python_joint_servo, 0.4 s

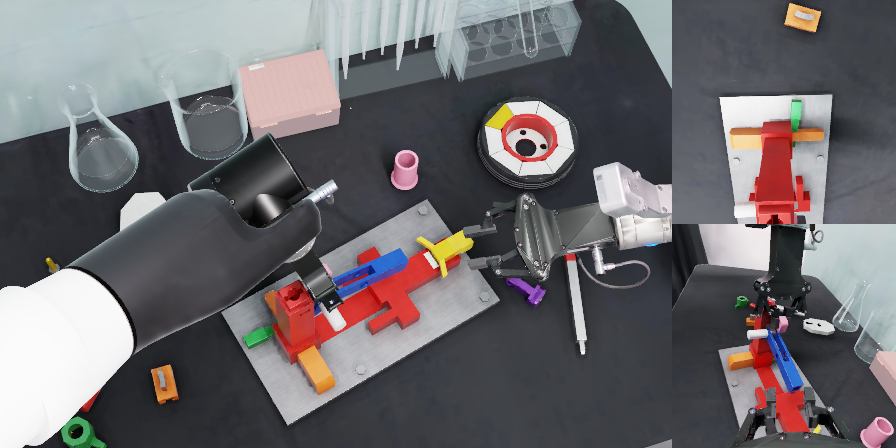R joints 72 53 -106 -64 72 -36 58, 472 -156 157, 14 96 -25, 98 -10 17, 26. L joints -105 12 123 -70 99 -47 29, 487 17 138, 6 -20 -98, 95 31 0, 13. Camera 93 86 1089, 42 -10 -90, -23 -97 0
right.servo_j([1.262, 0.930, -1.848, -1.109, 1.263, -0.637, 1.005])
right.gripper.move(0.026)
left.servo_j([-1.826, 0.203, 2.153, -1.229, 1.722, -0.825, 0.501])
left.gripper.move(0.013)

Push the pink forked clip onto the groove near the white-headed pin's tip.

right.servo_j([1.358, 1.080, -1.864, -1.356, 1.275, -0.337, 0.859])
right.gripper.move(0.025)
left.servo_j([-1.840, 0.204, 2.162, -1.234, 1.711, -0.823, 0.503])
left.gripper.move(0.028)
